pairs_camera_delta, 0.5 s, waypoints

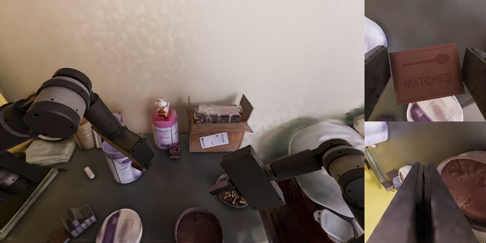R 97 205 472, -73 47 49, 57 82 7, 0. L -131 124 499, 19 62 76, 81 34 -48, 52. Base. Camera 583, 0 -83 -56

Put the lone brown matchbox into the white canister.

R: position x=+0 y=+0 z=+0 | L: position x=-82 y=-79 z=+78 rotation rx=+0.0 ry=+2.3 rz=+2.3 grip=-7 | base forward=+0 left=+0 turn_left=+0.0
